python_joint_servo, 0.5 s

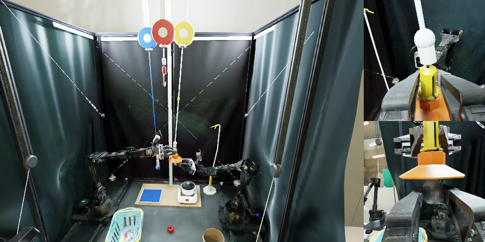R joints -27 -20 47 -38 -68 39, 42 -75 430, -23 86 46, 97 25 0, 29. L joints -2 -7 -3 61 16 -61, 40 -63 514, 22 -97 2, -98 -22 0, 20. Camera -999 -168 1026, 96 6 -28, 6 -100 1
right.servo_j([-0.475, -0.347, 0.822, -0.662, -1.195, 0.677])
right.gripper.move(0.029)
left.servo_j([-0.040, -0.127, -0.053, 1.073, 0.287, -1.062])
left.gripper.move(0.020)

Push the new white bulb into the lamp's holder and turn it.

right.servo_j([-0.472, -0.346, 0.826, -0.669, -1.174, 0.689])
right.gripper.move(0.000)
left.servo_j([-0.038, -0.129, -0.048, 1.105, 0.280, -1.089])
left.gripper.move(0.000)
